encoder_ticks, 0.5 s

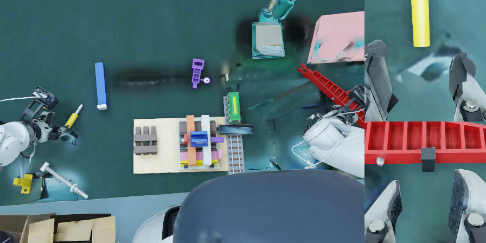R joints -8 -30 -34 -93 81 42 -57, 425 -491 66, 48 -61 -63, -79 -61 -1, 40. L joints 35 -23 -11 -73 23 -24 -23, 452 427 74, 41 -29 -87, -56 -83 1, 45. Camera 170 52 1050, 26 -2 -97, -7 -100 0
1951,1703,1661,994,2971,2522,1404,40,2451,1788,1919,1212,2307,1772,1782,45

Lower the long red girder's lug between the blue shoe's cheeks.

1937,1673,1649,1074,2943,2493,1464,40,2451,1788,1919,1212,2307,1772,1782,46
